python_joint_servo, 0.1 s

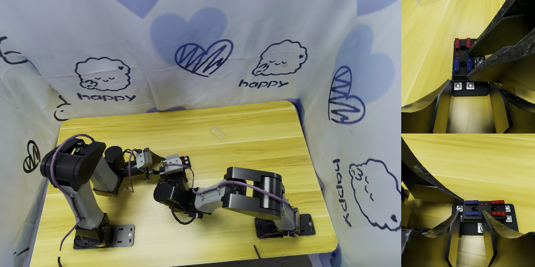R joints 77 118 52 37 61 27, 235 77 40, 95 21 -23, 21 -98 -1, 29. L joints -13 113 14 79 65 20, 239 103 17, 19 -97 -15, -98 -19 -2, 50. Camera -82 -22 870, 47 -2 -88, -5 -100 -1
right.servo_j([1.340, 2.051, 0.901, 0.647, 1.071, 0.464])
right.gripper.move(0.029)
left.servo_j([-0.223, 1.978, 0.243, 1.371, 1.130, 0.350])
left.gripper.move(0.050)

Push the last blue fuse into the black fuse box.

right.servo_j([1.337, 1.983, 0.906, 0.607, 1.078, 0.468])
right.gripper.move(0.031)
left.servo_j([-0.218, 1.962, 0.241, 1.320, 1.113, 0.366])
left.gripper.move(0.008)
